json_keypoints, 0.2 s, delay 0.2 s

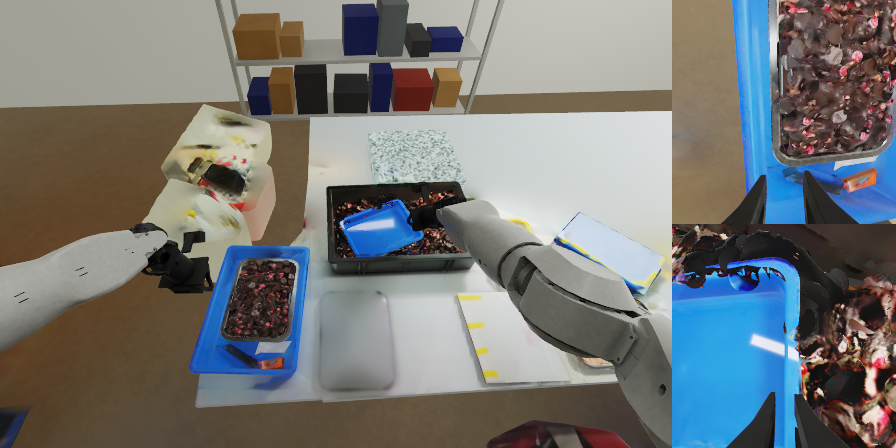R 855 -169 70, 55 34 -76, 38 -92 -14, 11. L 569 380 154, 13 -21 -97, -5 -98 20, 22. Base. Camera 158 61 848, 66 1 -75, 0 -100 -1
{"right": {"points": [789.6, -209.8, 161.7, 849.4, -154.6, 72.1, 861.2, -183.0, 67.8]}, "left": {"points": [554.3, 405.1, 270.0, 568.3, 359.4, 158.0, 570.3, 400.7, 149.3]}, "base": [0.0, 0.0, 0.000]}

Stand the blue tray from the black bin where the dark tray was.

{"right": {"points": [790.4, -193.8, 172.1, 851.8, -143.3, 81.6, 859.9, -161.4, 79.2]}, "left": {"points": [554.1, 405.1, 270.0, 568.3, 359.8, 157.9, 570.3, 400.4, 149.4]}}
